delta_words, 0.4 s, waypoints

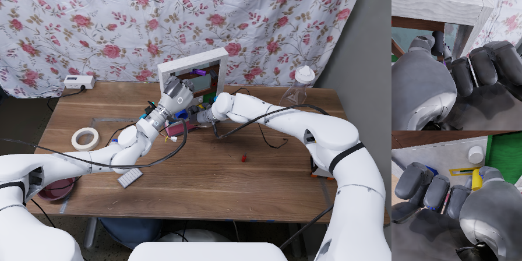R 39 819 724, -17 24 95, 64 -71 30, 14, tips -35 -155 230, -33 -177 231, -13 -144 135, 8 -147 132, 29 -154 129. L -41 642 673, -15 23 96, 64 -72 27, 16, tips -56 152 223, -58 179 224, -25 147 126, -5 153 128, 13 161 121. Camera 968, 1 81 59, 100 -2 0

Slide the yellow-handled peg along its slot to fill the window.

R up 1 away 1 tipaway 0 open 16t497505502i498494502m500500500 L down 9 tipnear 1 tipleft 1 close 16t500500500i500499500
